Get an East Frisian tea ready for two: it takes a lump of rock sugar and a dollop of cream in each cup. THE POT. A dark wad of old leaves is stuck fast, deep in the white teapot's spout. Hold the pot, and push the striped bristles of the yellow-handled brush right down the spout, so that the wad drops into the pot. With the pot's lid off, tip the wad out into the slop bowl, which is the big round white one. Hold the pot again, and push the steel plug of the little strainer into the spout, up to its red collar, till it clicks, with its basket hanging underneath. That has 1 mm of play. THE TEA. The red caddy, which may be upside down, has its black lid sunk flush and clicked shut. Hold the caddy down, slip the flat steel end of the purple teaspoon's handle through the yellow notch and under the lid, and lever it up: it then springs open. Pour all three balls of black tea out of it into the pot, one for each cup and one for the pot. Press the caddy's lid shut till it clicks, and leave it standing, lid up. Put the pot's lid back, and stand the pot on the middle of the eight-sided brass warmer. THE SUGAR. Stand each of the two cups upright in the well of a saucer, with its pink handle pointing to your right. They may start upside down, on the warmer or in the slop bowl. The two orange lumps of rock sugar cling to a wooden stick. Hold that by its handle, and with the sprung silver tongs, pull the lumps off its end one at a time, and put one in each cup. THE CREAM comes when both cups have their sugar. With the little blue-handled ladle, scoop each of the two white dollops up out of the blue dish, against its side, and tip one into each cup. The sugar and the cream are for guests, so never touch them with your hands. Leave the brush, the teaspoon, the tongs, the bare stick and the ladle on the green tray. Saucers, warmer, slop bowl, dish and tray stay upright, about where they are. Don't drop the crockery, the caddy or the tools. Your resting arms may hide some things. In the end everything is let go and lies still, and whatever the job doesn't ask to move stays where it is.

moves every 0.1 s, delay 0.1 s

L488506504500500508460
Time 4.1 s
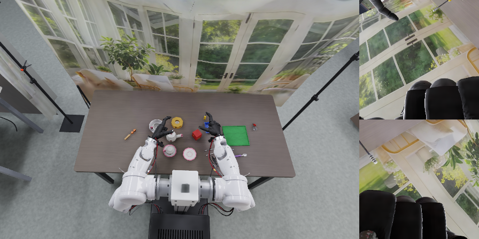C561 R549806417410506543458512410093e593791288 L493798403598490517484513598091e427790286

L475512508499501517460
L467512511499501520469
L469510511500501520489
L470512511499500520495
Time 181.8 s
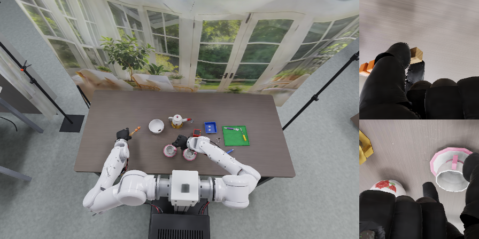C561 R509828382479596481573502431045e604780314 L416834404546579540434501575009e402771282

R539501499498509503500 L537494496502509498494
R539502497497508503500 L537495496502509499494
R538501498498508502500 L537495497502509498494
R539501498498508502500 L538494497502509498494
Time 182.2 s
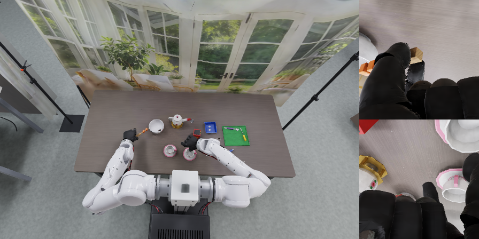C561 R524828382472594480564503423045e614775306 L430832402553578535444501583009e402771282

R538501498497508503500 L537494498502509498494
R540502499497509503500 L538493498502509498494
R540501499498509503500 L538494497501509498494
R539501498498508502500 L538493497501509498494
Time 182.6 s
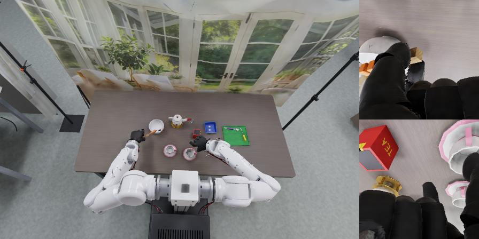C561 R538828381464591481554503416045e622768299 L444831401558576529454501589009e403772283

R539502498497508502500 L537493498502509498494
R539502498497508502500 L538493498502509498494
R540502498498508502500 L538494497502509498494
R537506498498508502500 L538493498502510497494
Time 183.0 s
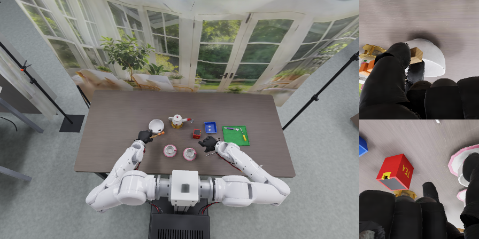C561 R555828380457588483542503409045e628759293 L460830399563574521468501595009e405774285

R535511498497508502500e506489489 L537493498502509497494
R530512498497508502500e504493490 L533493498502508498494
R520509499498505502500 L523495498501505499494
R511512499499503501500 L518495500501504499494
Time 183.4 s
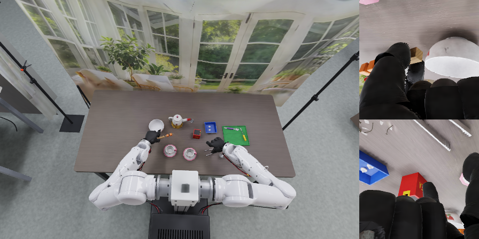C561 R565831380452586484533501406045e631755290 L472829397567572515477500597009e407776288

R507515500499503501500 L518495500501504499494
R505516499499503501500 L518495500502504499494
R504514498 L515495500502504499494
R503511498499502500500 L513496500501503499494
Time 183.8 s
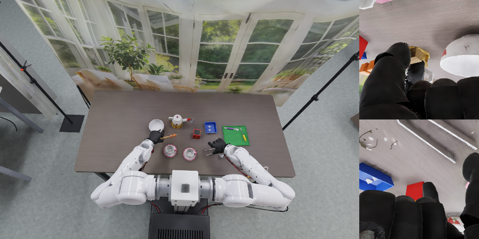C561 R568837380450586486529501404045e630757289 L479828397569572512484499599009e408778289

R503509499 L510497501501502499494
R502509499 L509497500
R502508499499501501500 L508496500501502499494
R502507499 L508496501
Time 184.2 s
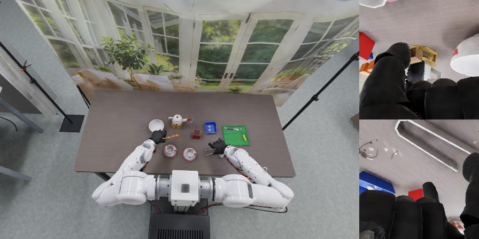C561 R569840380450585486527500404045e629759289 L482828396569571510486499599009e409779290

R502507499 L508496501501502499494
R501505499 L505497501
R500502499 L502498501
L501498501
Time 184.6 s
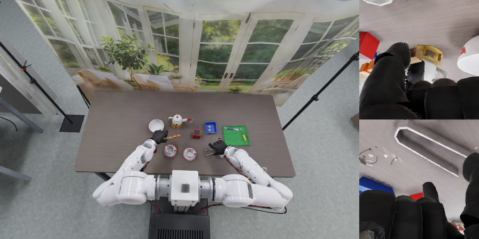C561 R569841380449585486527500404045e628760289 L484827396570571509488499599009e410779291

L501497501
L501497501
L501497501
L501497501
L501497501
L501498501
L501498501
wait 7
R500507501
R500513501
R499514500
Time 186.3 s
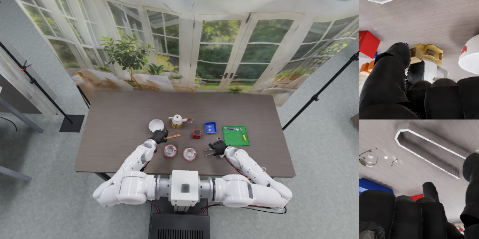C561 R570844380450585486527500404045e628761289 L484827396570571509488499599009e410779291

R499511500
R499506500
R499505500
R499506500
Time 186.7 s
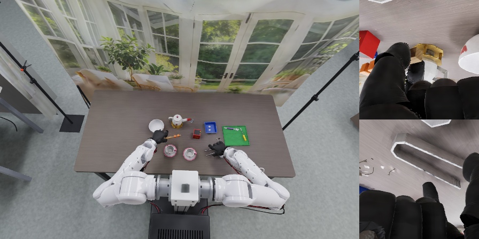C561 R570847380450585485527500404045e626763289 L484827396570571510488499599009e410779291

R499507500
R499507500
R499507500
R499504500500501501480
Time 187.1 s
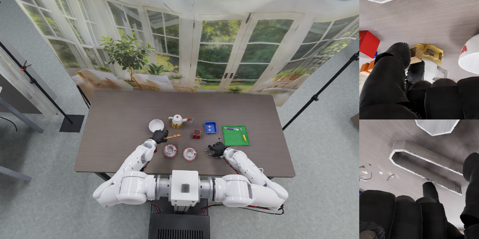C561 R570850380450585486527500404045e625765290 L484827396570571510488499599009e410779291

R499501500500501501480
R499500500500501500494
hold
hold
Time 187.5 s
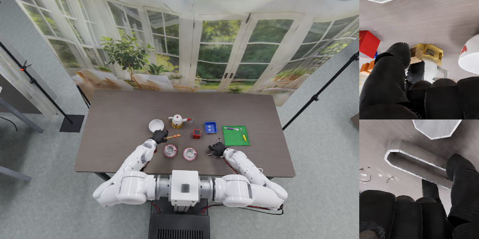C561 R570850380449585486527500404026e625765290 L484827396570571510488499599009e410779291

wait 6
R500494500
R500488501
R501484502
R502483501
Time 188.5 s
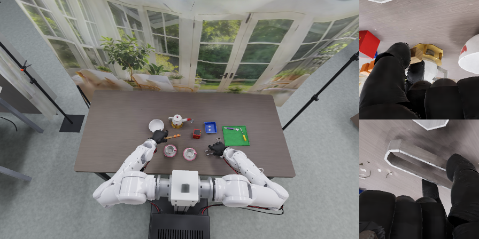C561 R569847380449585486526500403026e626764289 L484827396570571510488499599009e410779291

R490483507500501498500
R478482513500502497500
R471480516502501498500
R472481516502501498500
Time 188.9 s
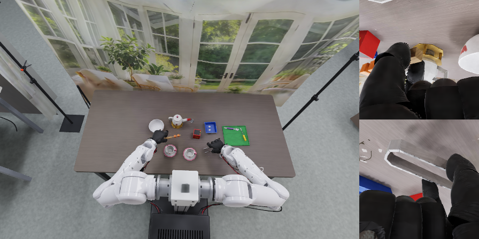C561 R564841382452586486524498403026e626764290 L484827396570571510488499599009e410779291

R471481516501502497500
R471481515501502497500
R470481516501502497500
R470481516501502497500
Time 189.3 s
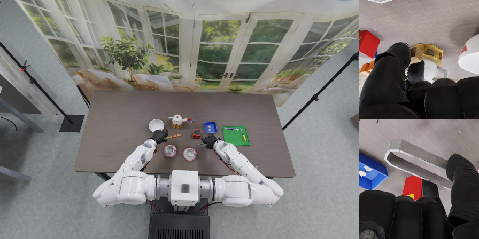C561 R553834389457589488519497402026e621770296 L484826396570571510488499599009e410779291

R471481516501502498500
R471481516501502498500
R470481517501502497500
R471481515502501497500
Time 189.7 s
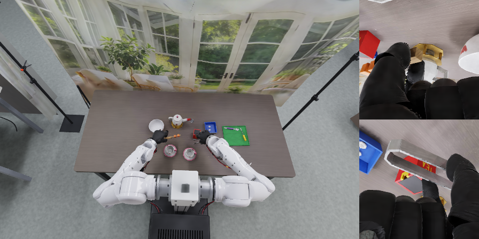C561 R543829394460591490516496401026e615775302 L484826396570571510488499599009e410779291

R472481515502501498500
R475484514501502498500
R478486513501502498500
R482489510
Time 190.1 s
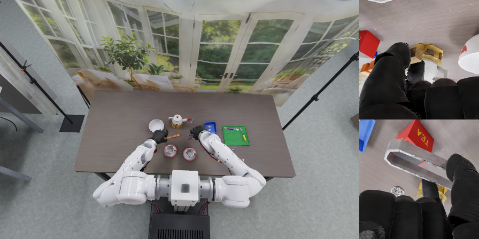C561 R533822399463593492513496401026e607779310 L484826396570571510488499599009e410779291

R489493506500500499500
R491497503
R490499502
R490499501
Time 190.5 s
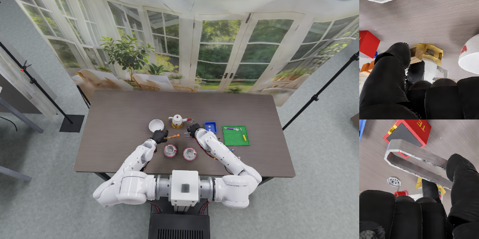C561 R528820401464593492512496401026e603781314 L484826396570571510488499599009e410779291

R492499502
R493500502501501499500
R492500501
R492500500
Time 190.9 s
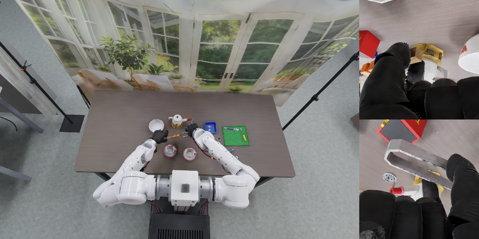C561 R525820401465593492511496401026e600782316 L484826396570571510488499599009e410779291

R494499501
R497499501
R499500501
hold
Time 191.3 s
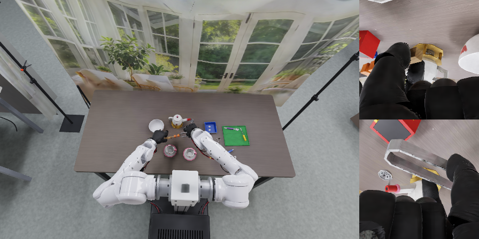C561 R523820401465593492511496401026e599782317 L484826396570571510488499599009e410779291

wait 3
R495500501
R490500501500499499500
R492500500
R493500499
